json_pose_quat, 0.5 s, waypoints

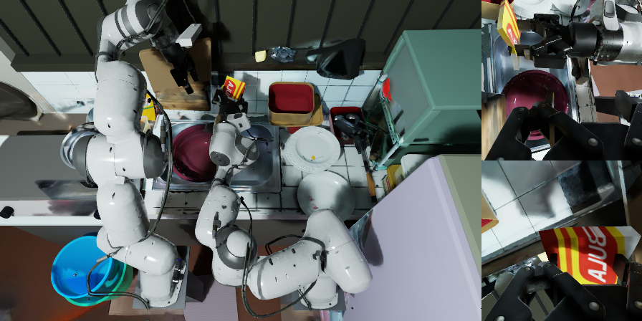R 615 28 461, 99 -9 -12, 14 89 43, 72. L 534 157 573, -33 -40 -85, -94 13 31, 83. Camera -194 -25 1369, 48 2 -88, 1 -100 -1
{"right": {"position": [0.615, 0.028, 0.461], "rotation": [0.653, 0.201, 0.721, 0.119], "gripper": 0.072}, "left": {"position": [0.534, 0.157, 0.573], "rotation": [0.267, 0.660, -0.702, 0.033], "gripper": 0.083}}

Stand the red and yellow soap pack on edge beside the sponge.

{"right": {"position": [0.716, 0.013, 0.537], "rotation": [0.670, -0.005, 0.742, 0.002], "gripper": 0.032}, "left": {"position": [0.477, 0.210, 0.578], "rotation": [0.272, 0.614, -0.740, 0.026], "gripper": 0.089}}
